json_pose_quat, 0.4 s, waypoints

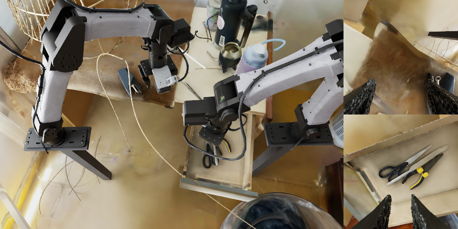R -13 -113 39, 1 1 -100, 84 -54 0, 29. L 182 63 59, -16 6 -99, -35 93 12, 71. Camera -280 5 748, 44 1 -90, -1 -100 -2
{"right": {"position": [-0.013, -0.113, 0.039], "rotation": [0.002, -0.877, -0.480, -0.007], "gripper": 0.029}, "left": {"position": [0.182, 0.063, 0.059], "rotation": [0.071, 0.181, -0.980, -0.046], "gripper": 0.071}}

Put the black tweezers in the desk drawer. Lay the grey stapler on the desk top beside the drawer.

{"right": {"position": [0.122, -0.076, 0.054], "rotation": [-0.005, -0.933, -0.360, 0.006], "gripper": 0.028}, "left": {"position": [0.233, 0.175, 0.067], "rotation": [0.023, 0.219, -0.974, -0.055], "gripper": 0.072}}
